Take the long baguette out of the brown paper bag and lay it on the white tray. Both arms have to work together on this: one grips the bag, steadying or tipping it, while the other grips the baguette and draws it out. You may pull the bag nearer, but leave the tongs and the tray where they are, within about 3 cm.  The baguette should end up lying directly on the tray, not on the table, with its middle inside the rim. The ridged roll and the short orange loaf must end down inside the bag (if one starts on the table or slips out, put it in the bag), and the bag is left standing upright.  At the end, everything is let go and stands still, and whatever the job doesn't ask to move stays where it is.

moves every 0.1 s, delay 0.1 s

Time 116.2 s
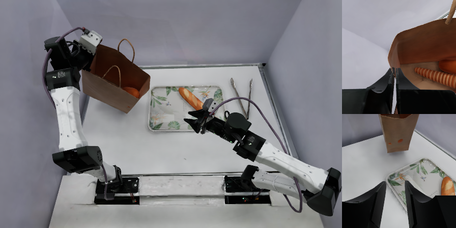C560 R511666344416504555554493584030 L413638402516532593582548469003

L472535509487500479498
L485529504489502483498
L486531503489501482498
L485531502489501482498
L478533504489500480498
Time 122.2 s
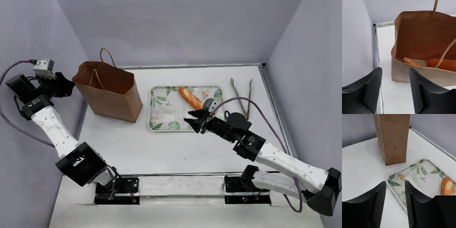C560 R511666344416504555554493584030 L387656381513529595599499487045

L506496484
L505494485502500501500
L505495487
L506497490
L505496493
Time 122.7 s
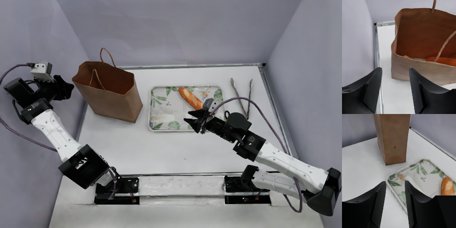C560 R511666344416504555554493584030 L387656377512528595599498488045

L505495494
L505496494
L505496494
L504496494
L503497496
L501500498
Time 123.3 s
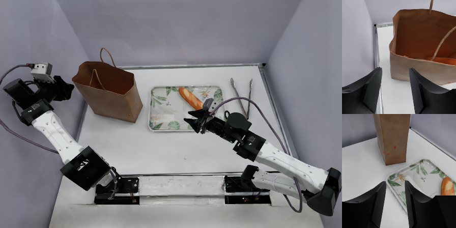C560 R511666344416504555554493584030 L388654376512526596599500488045

L500503499
L500504500
L500504500
L500503500
L500503500
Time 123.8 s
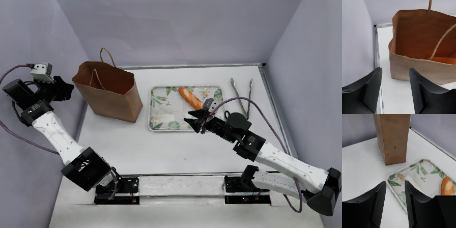C560 R511666344416504555554493584030 L388654376512526596599500487045

L500502501
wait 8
L498501500
L498501500
hold
hold
hold
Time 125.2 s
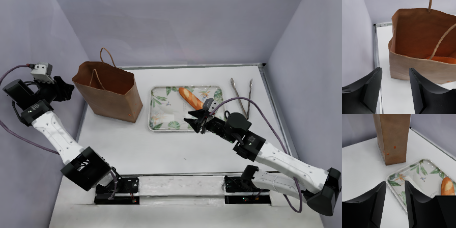C560 R511666344416504555554493584030 L388655376512527595599499487045

done
